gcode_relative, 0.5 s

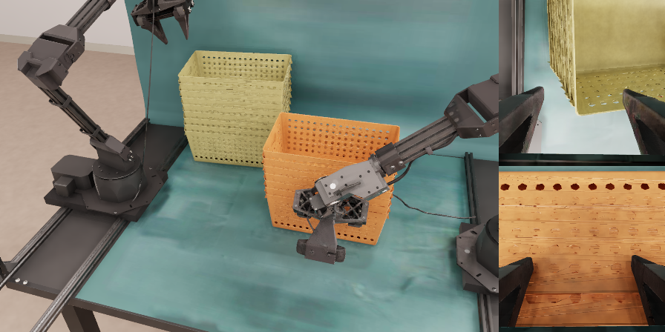R -21 -88 100, 61 1 -79, -1 100 0, 70. L 239 377 371, 25 -23 -94, 9 -96 25, 56. Camera -789 -166 807, 75 26 -60, 30 -95 -4

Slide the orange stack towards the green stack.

T1 G91 G1 X58.5 Y-5.4 Z0.1 A0.3 B-0.2 C0.6 S68.7
T2 G91 G1 X0.0 Y0.0 Z0.0 A0.0 B0.0 C0.0 S56.0
